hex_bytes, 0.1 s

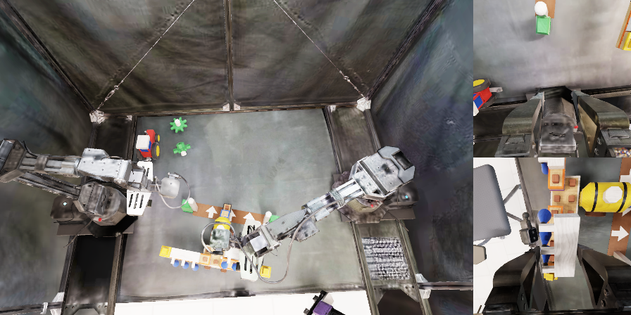R 11 835 68, -27 95 -13, 12 17 98, 46. L -272 818 241, 2 100 -1, -5 -1 -100, 37. Camera 1033, 0 91 42, 100 0 0

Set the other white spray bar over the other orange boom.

7C477083579076F823FCF7FF7F97FF8008008006B7
